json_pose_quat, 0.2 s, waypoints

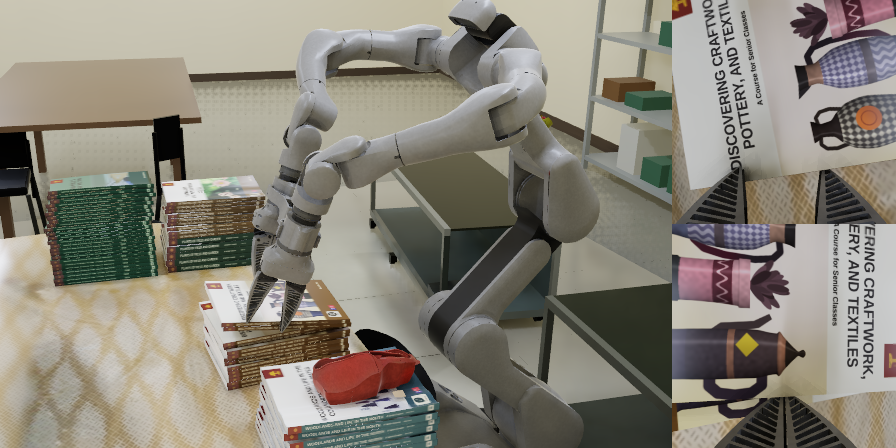R 571 52 148, 35 5 -94, 94 -2 34, 0. L 614 275 158, 29 -19 -94, -92 23 -33, 62. Camera 977 1686 893, -32 -88 -34, -94 34 0
{"right": {"position": [0.571, 0.052, 0.148], "rotation": [0.103, 0.700, 0.691, 0.145], "gripper": 0.000}, "left": {"position": [0.614, 0.275, 0.158], "rotation": [0.058, -0.599, 0.781, -0.167], "gripper": 0.062}}

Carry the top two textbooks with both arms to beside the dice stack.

{"right": {"position": [0.571, 0.065, 0.153], "rotation": [0.096, 0.695, 0.695, 0.158]}, "left": {"position": [0.612, 0.259, 0.164], "rotation": [0.048, -0.592, 0.785, -0.177]}}
